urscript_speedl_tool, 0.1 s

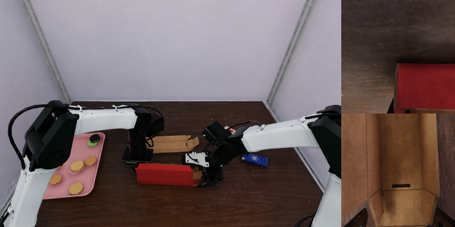R 110 637 402, -45 89 3, 5 0 100, 78. L -118 628 412, -4 98 -21, 100 3 -5, 8. Camera 665, 0 64 77, 100 0 0

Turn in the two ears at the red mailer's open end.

speedl(in_tool([0.005, 0.004, 0.001, -0.01, 0.02, -0.02]), a=5) # right
rq_move(43) # right
speedl(in_tool([0.000, 0.000, 0.000, 0.00, 0.00, 0.00]), a=5) # left
rq_move(255) # left
